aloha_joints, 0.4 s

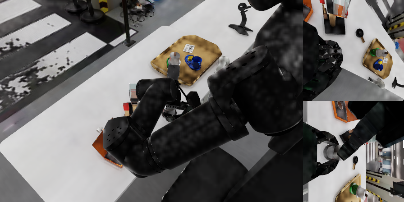R joints 15 -6 45 -88 -11 -2 -45, 321 -2 55, 86 -2 -50, -2 -100 0, 56. L joints -48 40 -80 -116 72 52 29, 322 -4 112, 27 -43 -86, -84 -55 1, 15. Camera 5 535 918, 38 -48 -79, -78 -62 0
[-0.831, 0.704, -1.404, -2.031, 1.257, 0.901, 0.508, 0.15, 0.268, -0.112, 0.787, -1.532, -0.187, -0.030, -0.794, 0.58]

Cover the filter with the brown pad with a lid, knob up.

[-0.827, 0.705, -1.407, -2.028, 1.254, 0.897, 0.503, 0.35, 0.268, -0.112, 0.787, -1.532, -0.187, -0.030, -0.794, 0.16]
